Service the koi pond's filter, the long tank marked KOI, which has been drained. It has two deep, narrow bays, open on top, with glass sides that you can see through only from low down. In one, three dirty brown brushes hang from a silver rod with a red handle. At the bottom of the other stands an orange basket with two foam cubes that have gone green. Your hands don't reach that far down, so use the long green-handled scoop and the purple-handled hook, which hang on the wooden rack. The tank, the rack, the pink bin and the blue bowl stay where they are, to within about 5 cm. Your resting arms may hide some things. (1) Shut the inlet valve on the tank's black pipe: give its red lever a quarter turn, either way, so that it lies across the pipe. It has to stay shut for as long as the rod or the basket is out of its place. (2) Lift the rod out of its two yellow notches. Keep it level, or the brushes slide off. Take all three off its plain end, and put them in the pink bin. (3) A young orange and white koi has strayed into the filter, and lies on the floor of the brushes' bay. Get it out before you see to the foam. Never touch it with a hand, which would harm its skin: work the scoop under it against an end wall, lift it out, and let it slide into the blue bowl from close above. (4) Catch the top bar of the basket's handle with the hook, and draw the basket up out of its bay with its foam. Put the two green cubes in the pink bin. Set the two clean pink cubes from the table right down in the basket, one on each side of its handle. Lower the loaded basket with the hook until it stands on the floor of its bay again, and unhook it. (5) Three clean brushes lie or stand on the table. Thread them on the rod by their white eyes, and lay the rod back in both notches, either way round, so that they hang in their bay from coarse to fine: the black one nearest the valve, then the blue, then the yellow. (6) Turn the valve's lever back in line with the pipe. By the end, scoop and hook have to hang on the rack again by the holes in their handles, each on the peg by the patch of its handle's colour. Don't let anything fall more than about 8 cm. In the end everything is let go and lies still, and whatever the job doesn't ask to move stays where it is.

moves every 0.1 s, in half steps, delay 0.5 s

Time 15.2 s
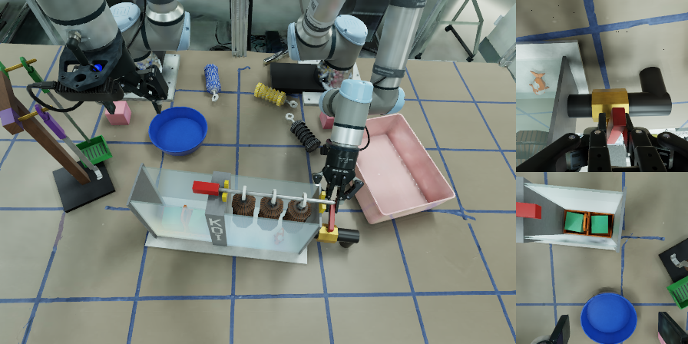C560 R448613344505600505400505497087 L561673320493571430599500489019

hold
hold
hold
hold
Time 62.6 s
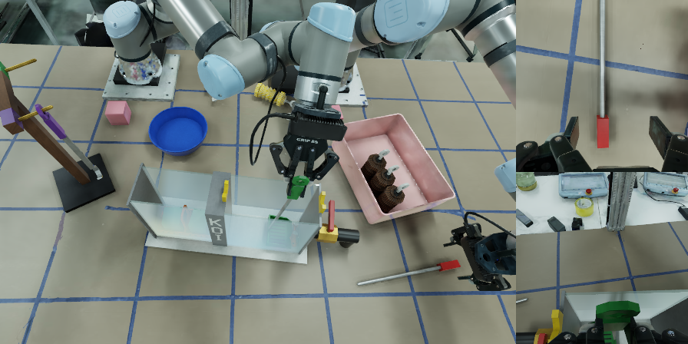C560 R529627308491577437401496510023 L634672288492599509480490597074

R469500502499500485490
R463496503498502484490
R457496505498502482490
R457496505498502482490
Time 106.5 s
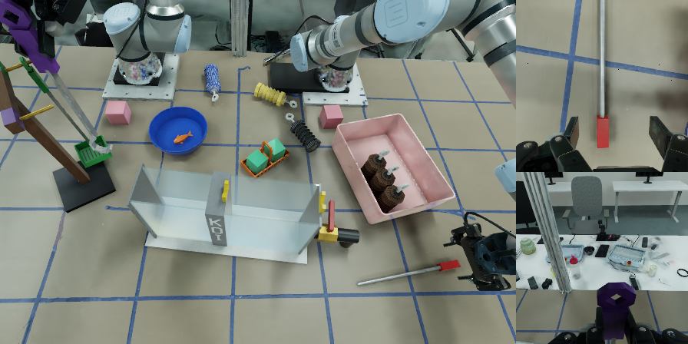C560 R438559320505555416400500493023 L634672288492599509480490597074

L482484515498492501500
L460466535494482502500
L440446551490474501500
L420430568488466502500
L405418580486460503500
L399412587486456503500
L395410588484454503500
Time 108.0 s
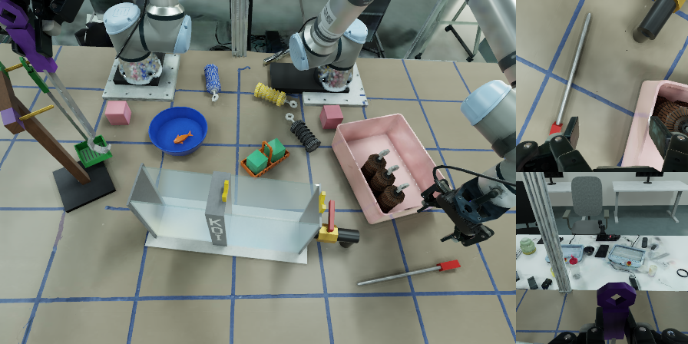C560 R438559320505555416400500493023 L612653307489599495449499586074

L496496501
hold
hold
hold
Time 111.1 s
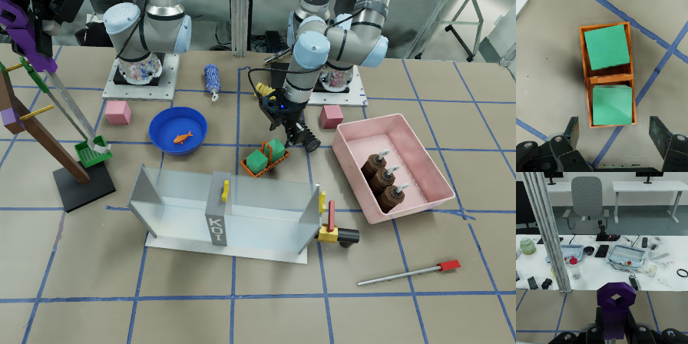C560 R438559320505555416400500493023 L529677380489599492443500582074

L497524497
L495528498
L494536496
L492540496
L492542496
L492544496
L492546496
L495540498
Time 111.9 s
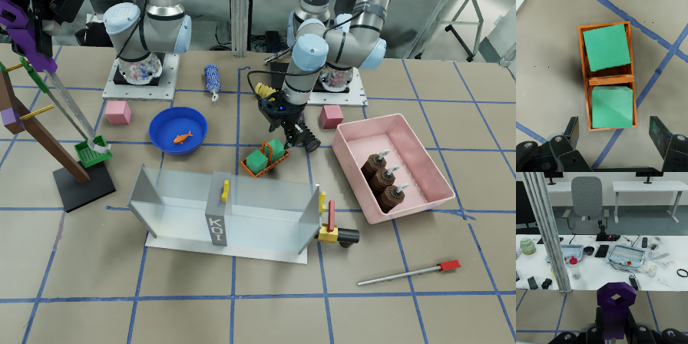C560 R438559320505555416400500493023 L529679380489599492443500582074

L495540498
L495540498
L497530497500500500460
L497522499500500500460
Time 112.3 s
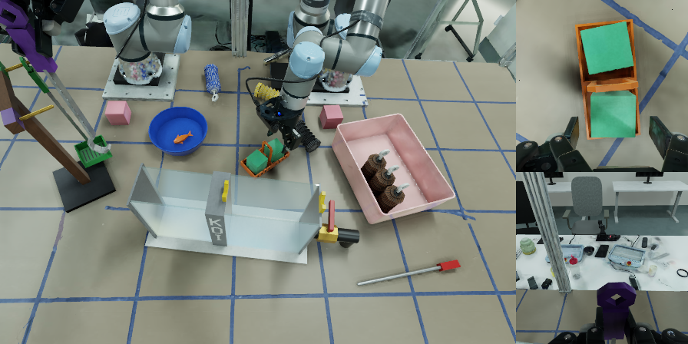C560 R438559320505555416400500493023 L528684379489599492443500582074

L499512498500500500460
L500506500
L500504500500500500460
L500502500500500500460
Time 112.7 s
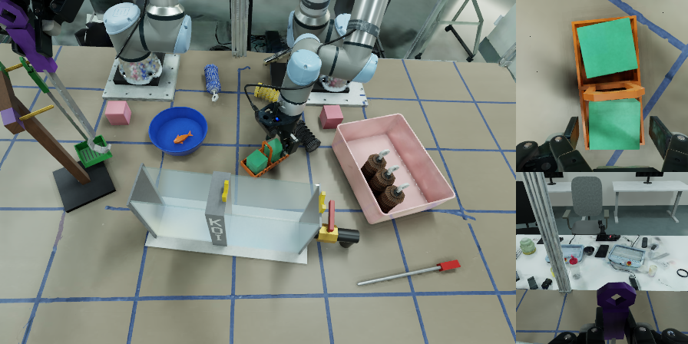C560 R438559320505555416400500493023 L527689379489599492443500582074

L500502500500500500460
L500502500500500500460
hold
hold
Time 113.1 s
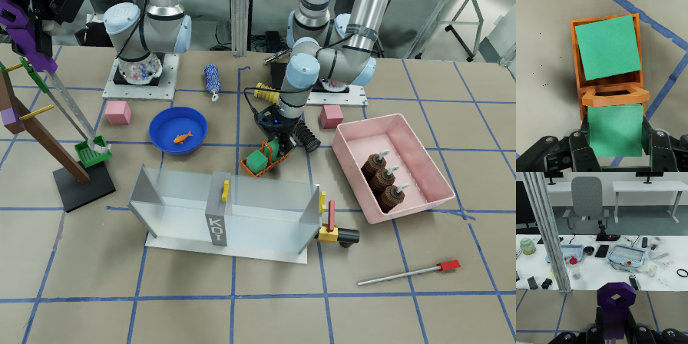C560 R438559320505555416400500493023 L527690379489599492443500582049

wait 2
L501482502
L501462502
L516428498500502500490
L531398491500504500490
L564382482500510500490
L591372476500514500490
L613370471500516500490
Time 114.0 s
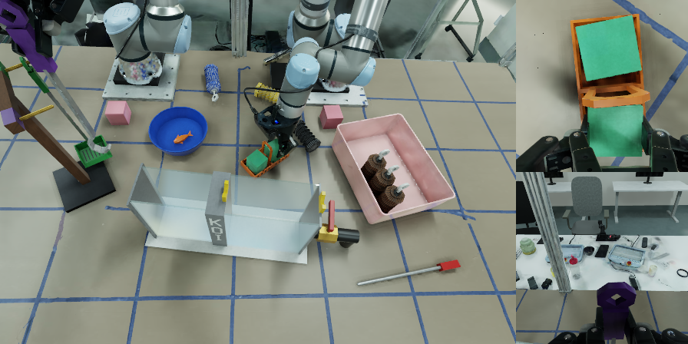C560 R438559320505555416400500493023 L527690379489599492443500582049

L627370468500518500490
L600400475500514500490
L604400476500514500490
L608398475500516500490
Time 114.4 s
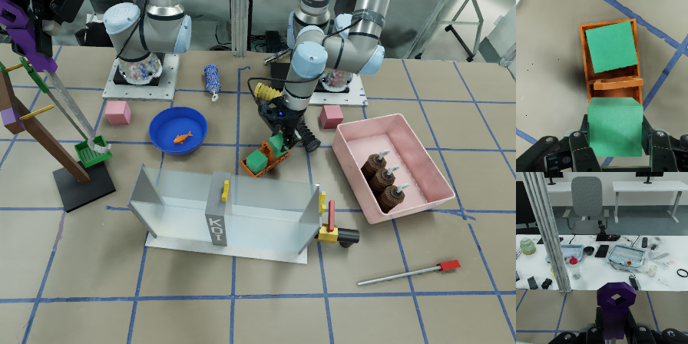C560 R438559320505555416400500493023 L532678377489599492445500584049

L619388471500516500490
L629380469500518500490
L602404477500514500490
L604402476500514500490
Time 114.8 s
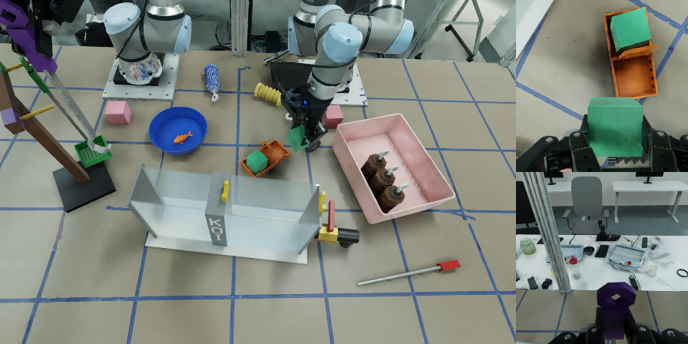C560 R438559320505555416400500493023 L545664374488599493451500587049

L608398475500516500490
L619388471500518500490
L629380469500518500490
L602404477500514500490
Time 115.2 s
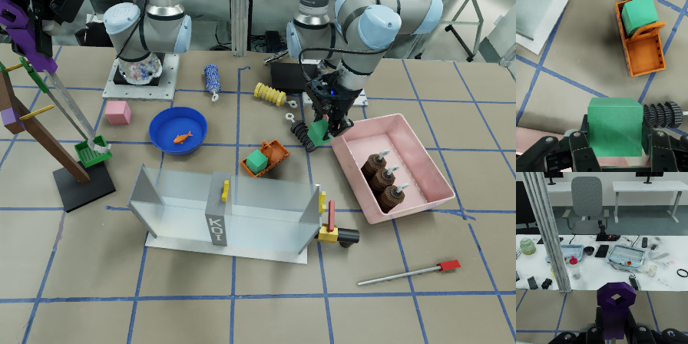C560 R438559320505555416400500493023 L560650370488599494458500591049

L604402476500514500490
L608400475500516500490
L610398474501516502490
L611398473501516502490
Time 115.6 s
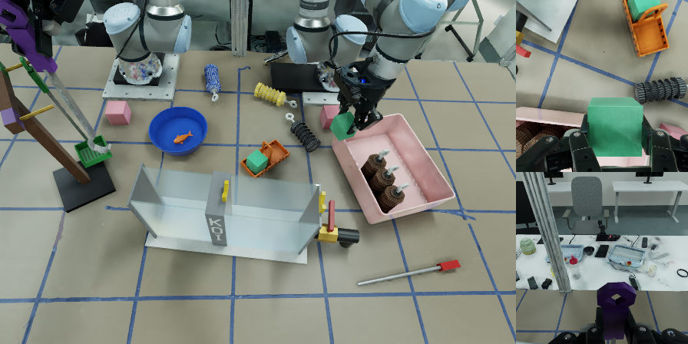C560 R438559320505555416400500493023 L572639367488599495463500593049

L595414479501514502490
L577430483500510500490
L551452488500508500490
L532470493
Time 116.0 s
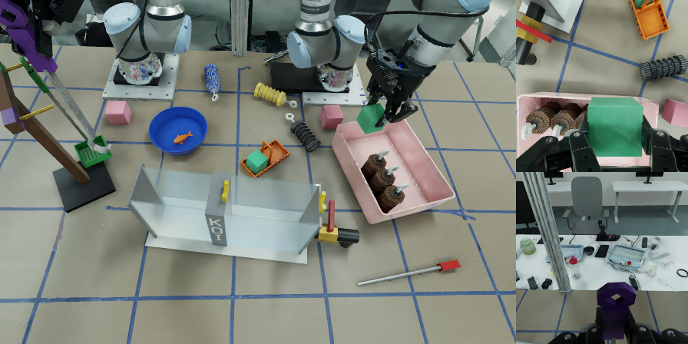C560 R438559320505555416400500493023 L585627364488599496469500595049

L518484496
L510492499
L506496500
L504498501
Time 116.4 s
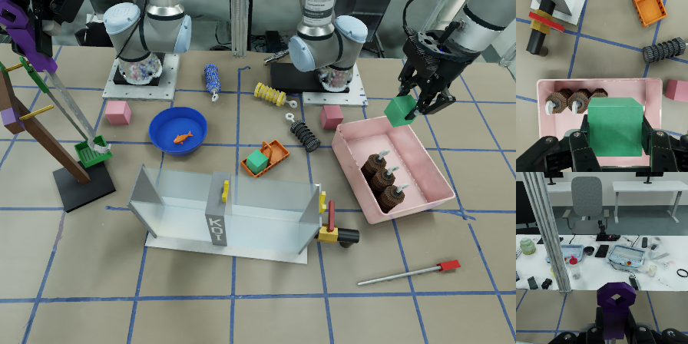C560 R438559320505555416400500493023 L595618361487599497474500597049

hold
hold
hold
hold
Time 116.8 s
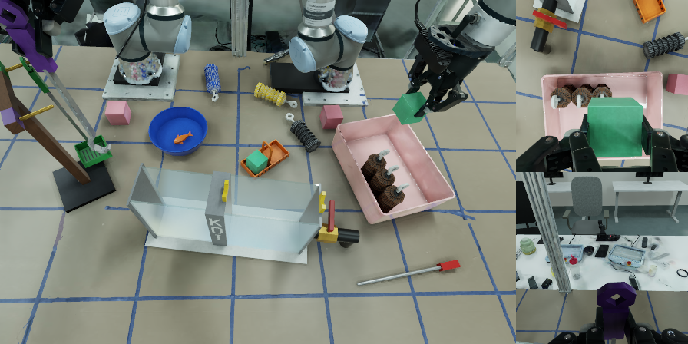C560 R438559320505555416400500493023 L597616361487599497475500597049

hold
L506510494
L524542479
L551588459
L579646442
L604700434
L618746439
L595702456
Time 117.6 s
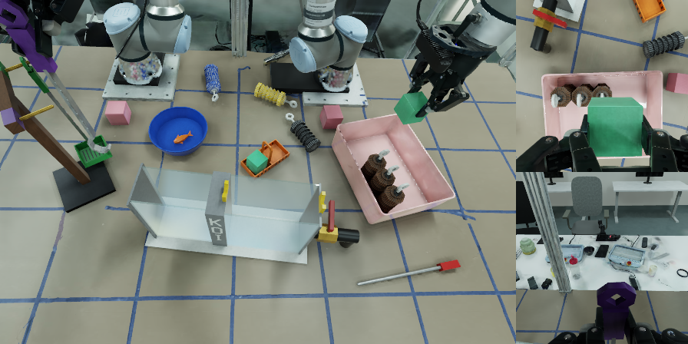C560 R438559320505555416400500493023 L598616361487599497476500597049

L594720471
L590728490
L586742504
L565692509
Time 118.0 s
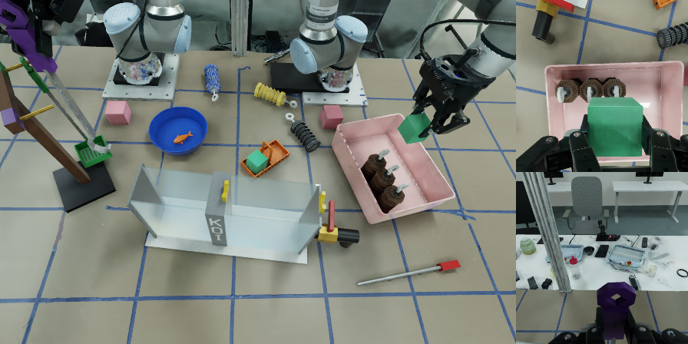C560 R438559320505555416400500493023 L608634353487599497476500597049

L554678521
L539652527
L530622525
L517586519
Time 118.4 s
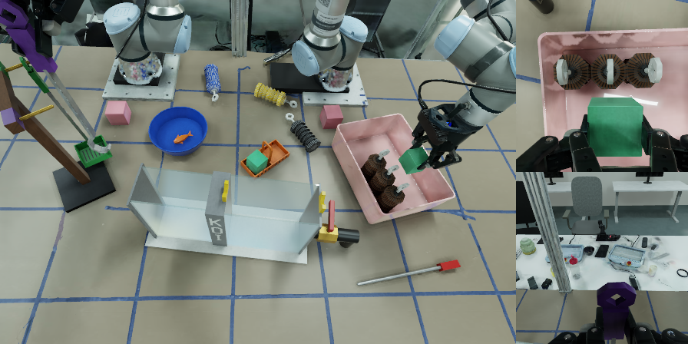C560 R438559320505555416400500493023 L620661350487599497476500597049

L511552513
L505528507
L501514504
L499508503
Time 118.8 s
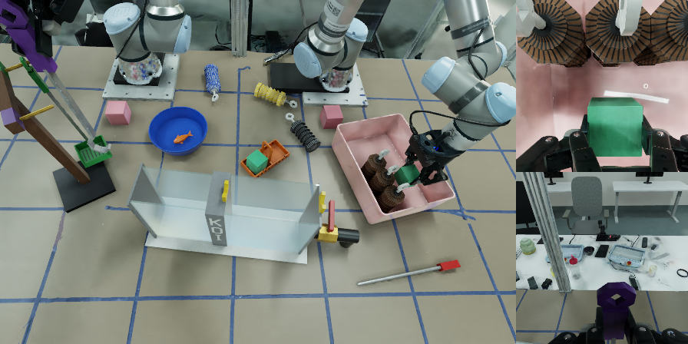C560 R438559320505555416400500493023 L627682352487599497476500597049

L499504503
hold
hold
hold
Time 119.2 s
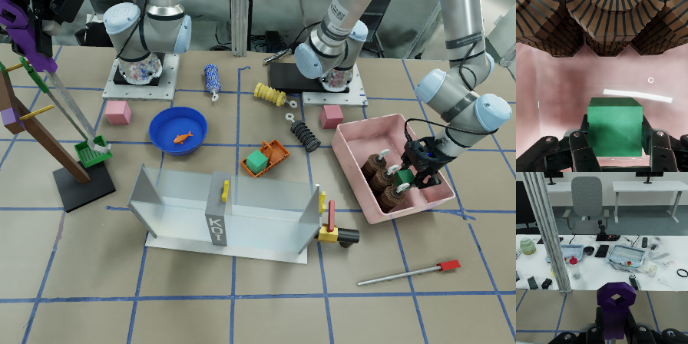C560 R438559320505555416400500493023 L628688353487599497476500597049

L498500501500500500516
L498500501500500500516
L500500500500500500516
L500500500500500500516
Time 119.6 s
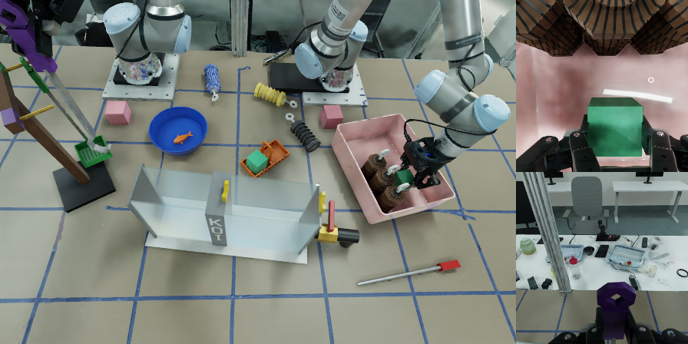C560 R438559320505555416400500493023 L628688354487599497476500597049

L499500498500500500512
hold
hold
hold
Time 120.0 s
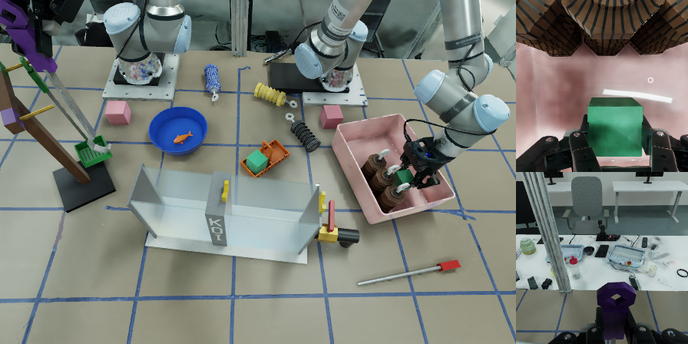C560 R438559320505555416400500493023 L628689354487599497476500597053

hold
hold
hold
hold
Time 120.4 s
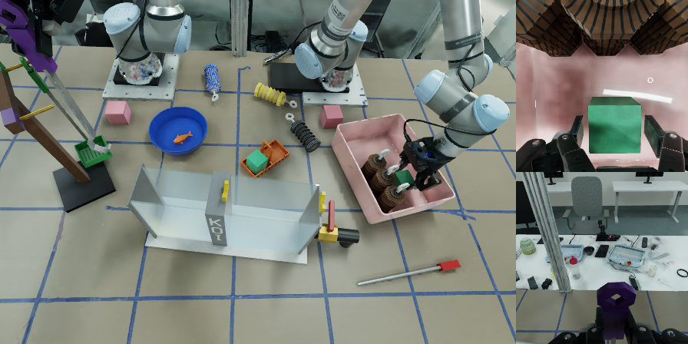C560 R438559320505555416400500493023 L628689353487599497476500597065

L500480500
L500460500
L501418502500500500511
L501380502500500500511
L501350502500500500511
L501332502500500500510
L492338503499496498500
L484350503501492496500
L460374508505478490500
L438394509507466485500
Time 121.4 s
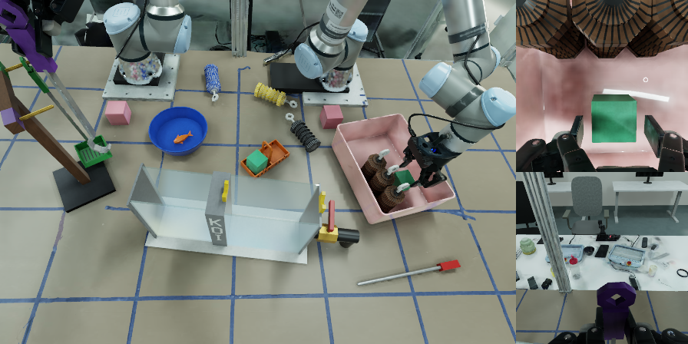C560 R438559320505555416400500493023 L628679353487599497476499597075

L417408512510456480500
L405416512513450476500
L396420513512446474500
L393422515514444474500
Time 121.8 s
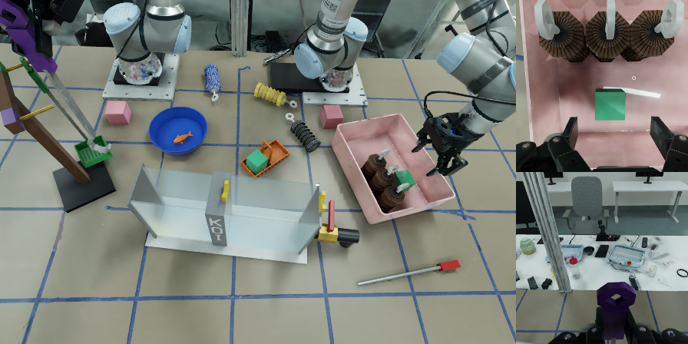C560 R438559320505555416400500493023 L627660353488599497473500596076

L397428515512446474500
L401432514512448474500
L419442512510456480500
L434452511509464482500
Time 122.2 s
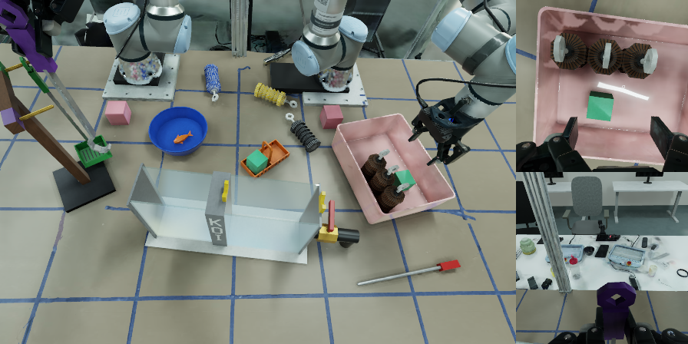C560 R438559320505555416400500493023 L617649354496600501456498590076

L456468507507476489500
L472480506504486492500
L486488503501492497500
L494496502
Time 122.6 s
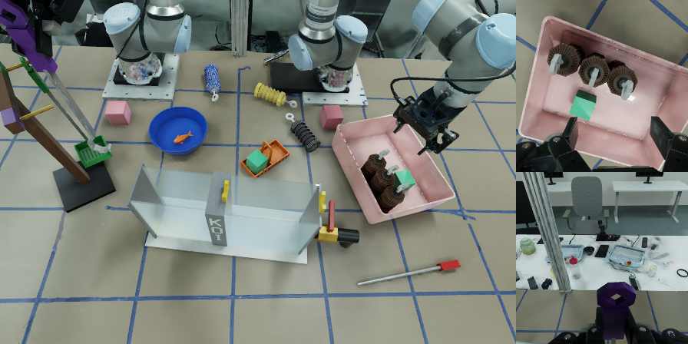C560 R438559320505555416400500493023 L605641356506600507437499578076

hold
hold
hold
L487504498
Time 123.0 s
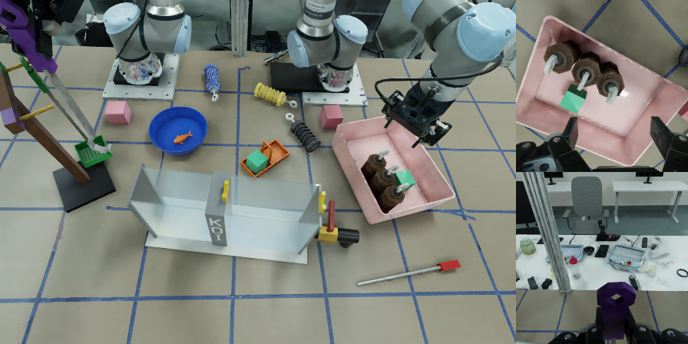C560 R438559320505555416400500493023 L600637357510599510430500571076

L452520485
L398546470
L332576457
L267606459
L300590469
L260608487
